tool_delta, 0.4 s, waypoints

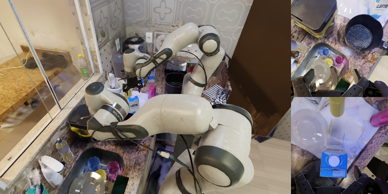R -90 811 959, 2 100 3, 95 -3 32, 89. L -219 715 555, -10 97 23, 95 3 30, 89. Camera 1031, 0 66 75, 100 0 0

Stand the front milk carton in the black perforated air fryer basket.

R492495506503498506500 L507503500495499505500
